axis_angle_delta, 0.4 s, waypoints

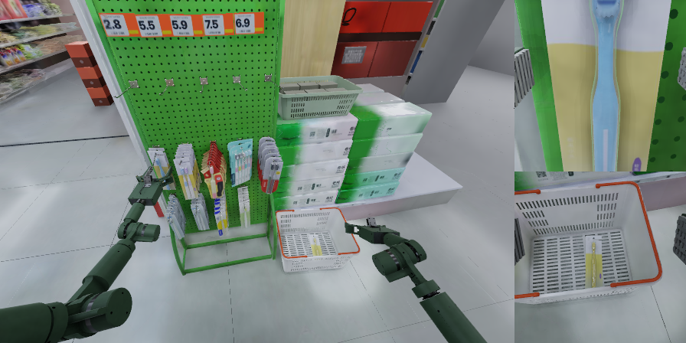R 665 -424 593, 74 -1 -67, -2 -100 0, 85. L 866 454 745, 100 1 0, 1 -100 0, 85. Base. Camera 110 2 1343, 77 1 -63, 1 -100 0

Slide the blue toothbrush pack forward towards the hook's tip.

right position: 0.0 0.0 0.0
left position: 0.4 0.0 0.0
base: 0.0 0.0 0.0
